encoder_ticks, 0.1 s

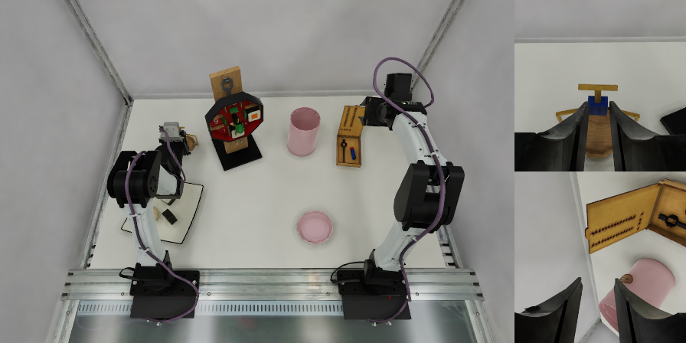R joints -6 103 88 -34 1 91, 491 -317 200, 65 -9 -75, -75 9 -66, 31. L joints -1 121 42 80 -1 1, 495 303 92, 100 0 -2, 0 -100 0, 20. Camera -160 2 970, 49 3 -87, 0 -100 -3
1979,3225,3050,1656,2055,3078,31,2041,3430,2521,2953,2037,2060,20

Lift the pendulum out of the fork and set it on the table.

1979,3225,3050,1656,2055,3078,30,2043,3434,2525,2952,2037,2059,8
